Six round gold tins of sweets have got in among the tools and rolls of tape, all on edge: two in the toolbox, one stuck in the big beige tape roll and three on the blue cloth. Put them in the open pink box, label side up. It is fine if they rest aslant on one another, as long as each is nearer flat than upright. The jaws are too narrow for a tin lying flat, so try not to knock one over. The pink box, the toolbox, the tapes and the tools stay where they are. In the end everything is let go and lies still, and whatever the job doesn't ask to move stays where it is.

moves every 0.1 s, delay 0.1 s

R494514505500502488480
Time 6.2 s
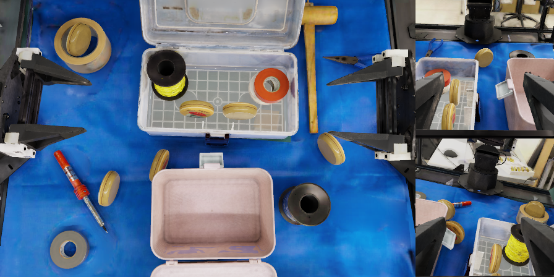C578 R542629286400502499498481598063 L456629288600505497497494400062

R489528510500504477480
R477538517498507462488
R469539521497508453500
R466542523495509448500
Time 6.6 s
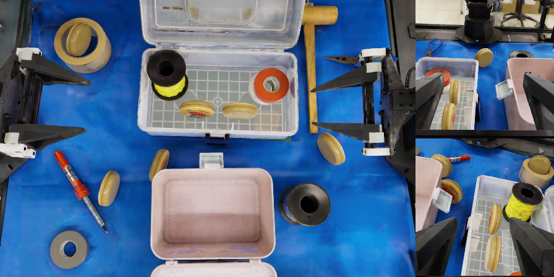C578 R537641290407536504498482598044 L456629288600505497497494400062

R466542523493509447500
R470545522492509448500
R473549521491509449500
R481543516491508458500
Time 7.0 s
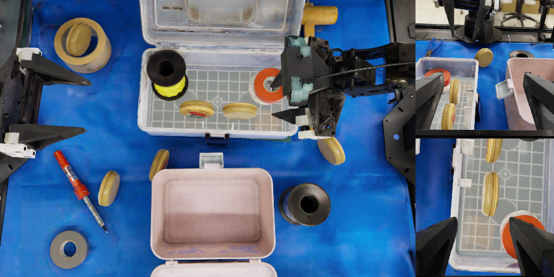C578 R527659299450586507499492600043 L456629288600505497497494400062

R487536512492506466500
R493517506496504481500
R495502502498502493500
R496493500
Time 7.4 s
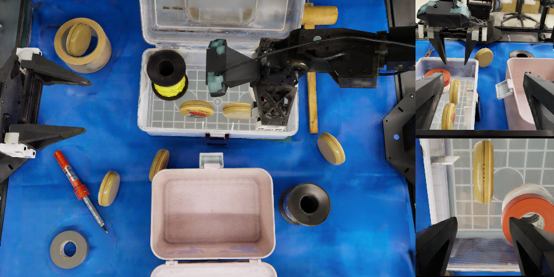C578 R524672303487599501504500600043 L456630288600505497497494400062

R496491500
R497491500
R496491500
R497492500
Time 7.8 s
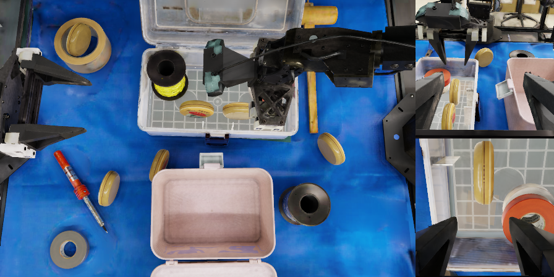C578 R524672303488599501505500600043 L456630288600506497497494400062

R498493499
R499495499
R500497500
hold
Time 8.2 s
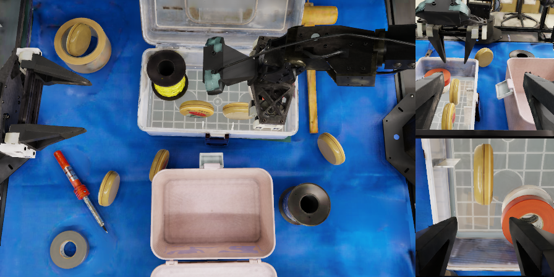C578 R523671303487599501505500600043 L456630288600506497497494400062

hold
hold
hold
R497514500 L501511511498495508486
R494528500 L503522523496491515486
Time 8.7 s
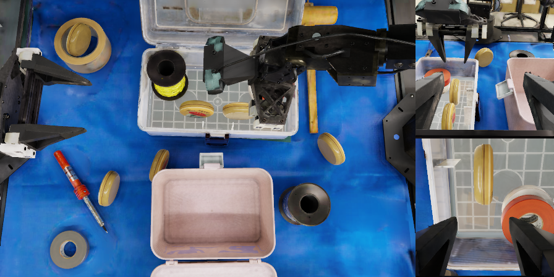C578 R523671303486599501505500600043 L456630289600507497498493400060

R494541499 L503530540493484525492
R497547498500501498500 L503530552490479531500
R500541497 L498529558486475534500
R501533497 L493527559484474534500
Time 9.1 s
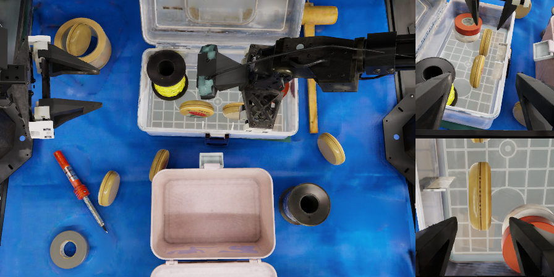C578 R519681303484599501507500600043 L457643302591540514521486403049

R502522497 L486523558484474534500
R504514497 L481521558482473534500
R505510497 L474519554480473533500
R505508497 L469517551478472532500
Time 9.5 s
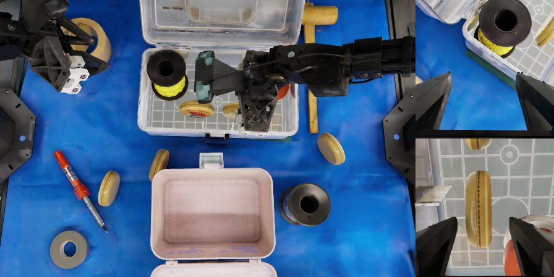C578 R518686303484599502507500600043 L452655322556579525557484420049

R505508497500499498492 L464516546477472531500
R505508497500499498492 L462515542477473530500
R504507497500499498461 L465510533480478524500
R503505498500499499464 L469506525483482519500
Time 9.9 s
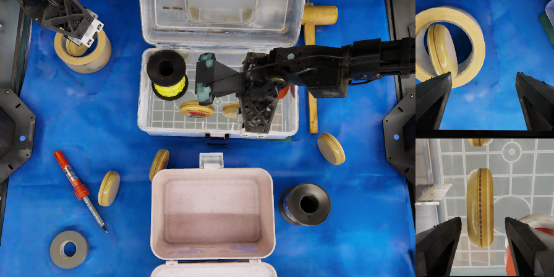C578 R519687303485599501507500600029 L439664338513599509585494447049

R502495499500499499479 L482499515491489510500
R502487499500500499481 L493495508497495504500
R500466498500494500481 L500492504
R495447497500488502481 L501491503
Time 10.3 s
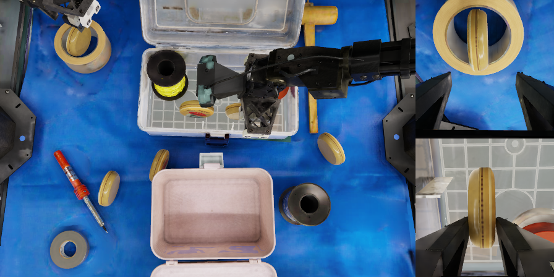C578 R521686302488599501506500600021 L433667342498600497591500458049

R491439494500478503490 L501491503
R491441491500472503490 L501492503
R492460493500480503490 L501493503502499498500
R495477496500492503490 L500494502
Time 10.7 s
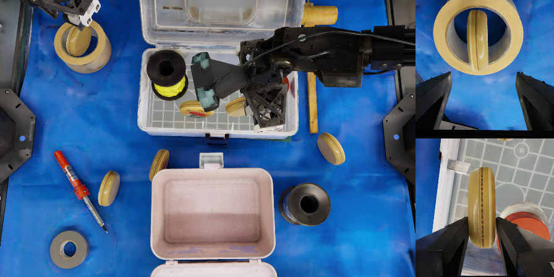C578 R520670301488599498480500598021 L433666342498600497591500458049

R496489499500498502490 L500496500
R496491500 L500498500
R496492500
R496491500
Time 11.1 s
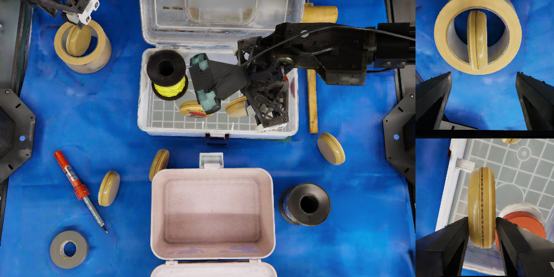C578 R519667300488599497477500597021 L433665343499600498591500459049

R497493500
R498495500
hold
hold
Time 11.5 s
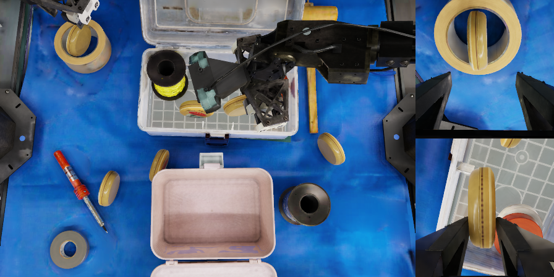C578 R519666300486599497476500597021 L433665343499600498591500459049

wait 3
R494489485501496502490 L497513501500499500500
R488479470503493505490 L494527502500497500500
R481470451507486510490 L493538500499497501500
R477466442509481514490 L494543498498498502500
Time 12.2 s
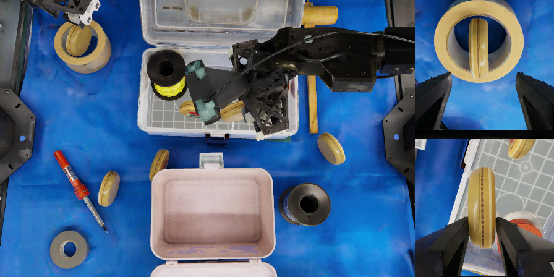C578 R516661294483598499470496595021 L433669344501600500592499461049

R474471436513476517490 L496537497
R471477436515474519490 L497531496
R469494438518474518490 L496520496
R466508441519474517490 L496512496
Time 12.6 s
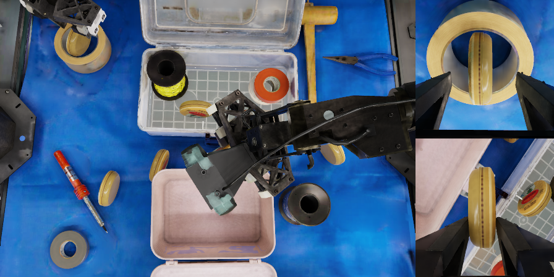C578 R507651272462593506446473580021 L433679344501600500592499462049

R466534452519475512490 L496507495
R467552462519476509490 L496506496
R472566478516479504490 L496506496499500501485
R477575490514482500490 L496507495498500502485
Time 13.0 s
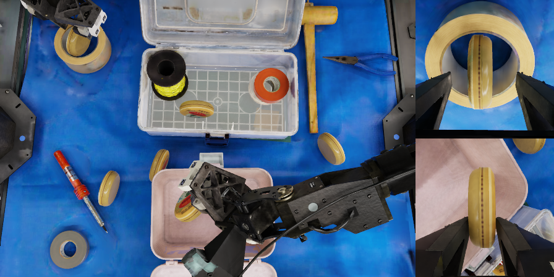C578 R494661256446583511432449552021 L433680344501600500593499462046

R485569498509489498490 L497505497499500501460
R490560502505494497490 L498504497499500501465
R494543504502498498490 L500496498500500500480
R496534506 L499491498500500500481
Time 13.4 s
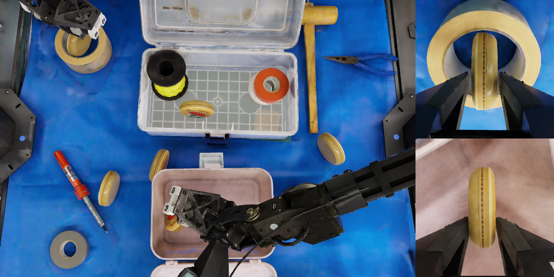C578 R488681253444582512425444536021 L432681344500600499593500462021

R498521507 L500477498500500500480
R501514507 L502464500
R502509506 L505456500501514499490
R503508505 L507454500501527498490
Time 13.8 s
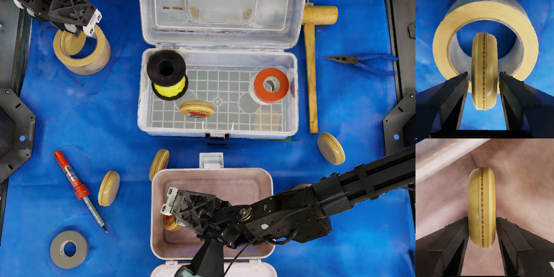C578 R486686253444582511425444535021 L431675342498600497592501460021

R502508506501502499536 L509456498501531498490
R503508505500502499536 L510458496502529498490
R503507505500501499528 L509471497502518498490
R502504504500500499508 L506483500502508498490
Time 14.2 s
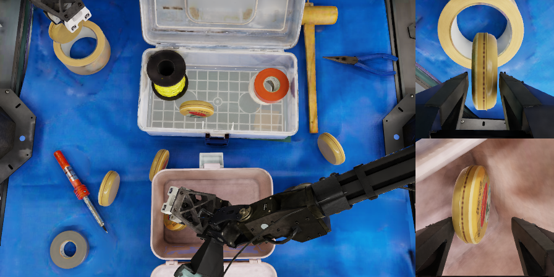C578 R487687254445582512425444536051 L432663341497600497574500432021

R501502502 L504491502502502498490
L505492502
L505492502502501498490
L505492502
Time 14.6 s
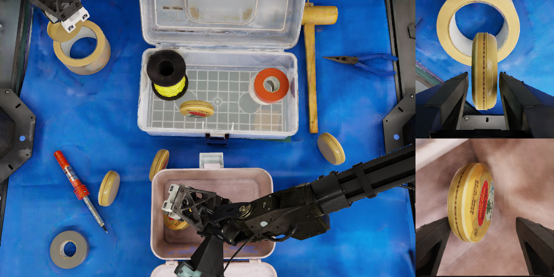C578 R487688255445583512425445536055 L433661341498600497571500430021

L503494502
L502496501
hold
hold
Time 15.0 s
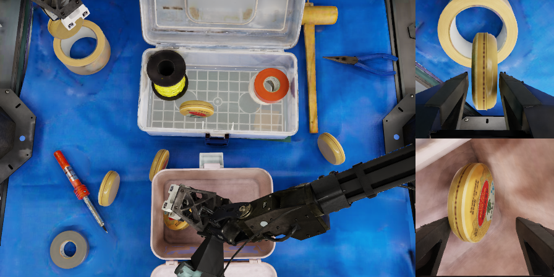C578 R487688255445583512425445536055 L434659341499600499571500430021

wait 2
R503487500
R507476500
R509453506496506499500
R509433511491512497500
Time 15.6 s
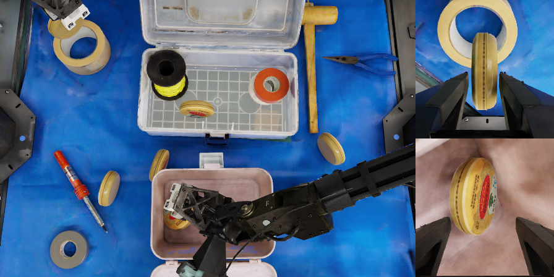C578 R489685255447584513424447536055 L434659341499600499571500429021

R503430525485523493494
R497434538480531491494
R495450551479538488500
R496462557479542486500
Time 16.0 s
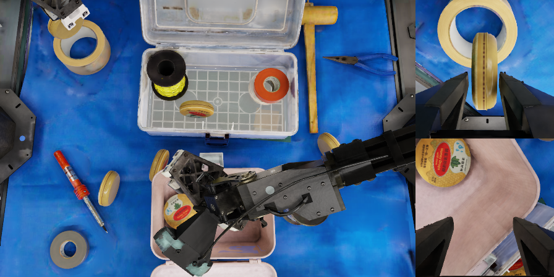C578 R492666265461591511433463564050 L434659341499600499571500429021

R498481559481544485500
R499498559484543484500
R501514560488540483500
R502522559491538484500
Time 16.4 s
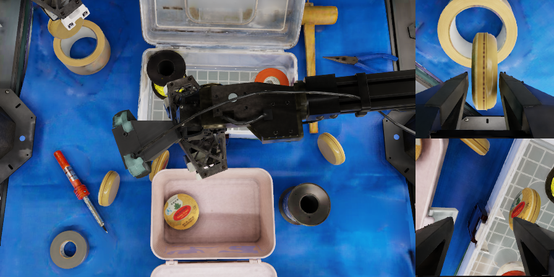C578 R492662286484599506473490596050 L434659341499600499571500429021

R502523551494528489500
R502521543496519493500
R500511523498510497500
R498502508499504499500
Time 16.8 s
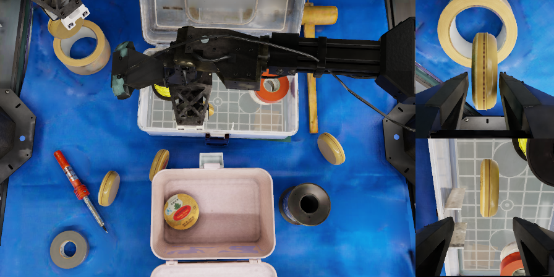C578 R494671303500600501505499600050 L434659341499600499571500429021

R496496498
R497495497
R497495497
R497495497
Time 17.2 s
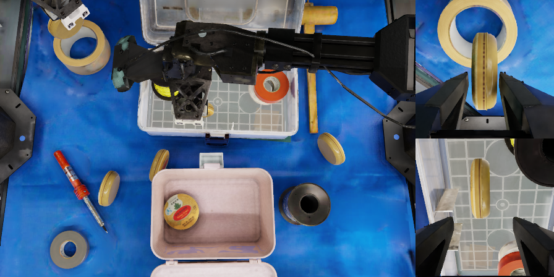C578 R494672305501600500507499600050 L434659341499600499571500429021

R497496497
R498497497
R499498499
hold
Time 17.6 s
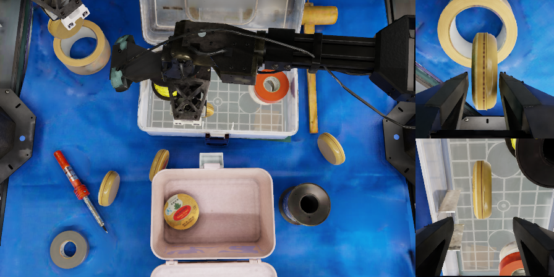C578 R493671304500600500507500600050 L434659341499600499571500429021

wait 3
R500513500 L504495480500500499490
R500527499 L508489459500501498490
R502539499 L512484437500507495490
R503543498 L514484427500513494490
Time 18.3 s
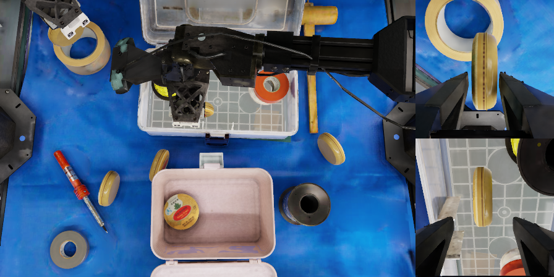C578 R492675304499600501507499600050 L436656333501600500570499429021

R504537499 L515484425501520493490
R505531499 L516486425502524493490
R504520499 L517488428503528492490
R504511500 L519489429504530492490
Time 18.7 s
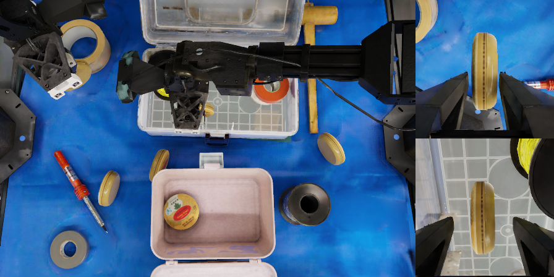C578 R492685304499600501507499600050 L442649307512599501550495414021

R504508500 L525491432507533491490
R504507500 L530492434509535490490
R505507499500499498485 L539493438511536489490
R504506500500499499485 L546496442512536488490
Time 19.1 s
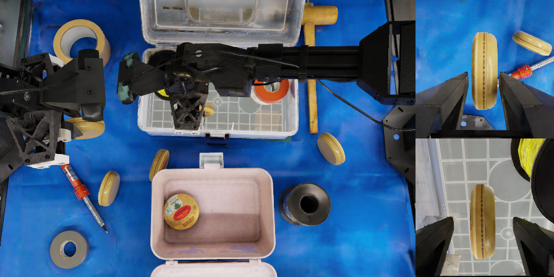C578 R492686304499600501507499600046 L450645282524597502510499401021

R504506500500499499460 L555501450514537488490
R502503500500499499465 L561504456515537488490
R501496500500499499480 L567509464516535489490
R501490500500499499481 L569513470517534489490
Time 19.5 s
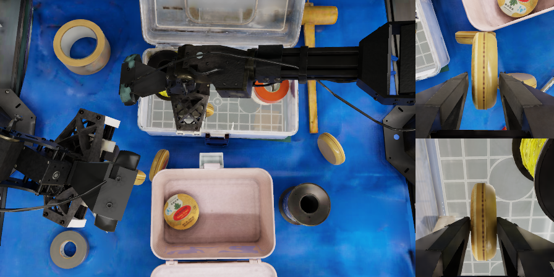C578 R493687304500600501507499600021 L469646265538593503465517408021

R499476499500500500481 L571518475517532489490
R496463499500500502481 L572520478517531489490
R495453497501513503490 L568530482517528491490
R495447496501526504490 L565537485516525491490
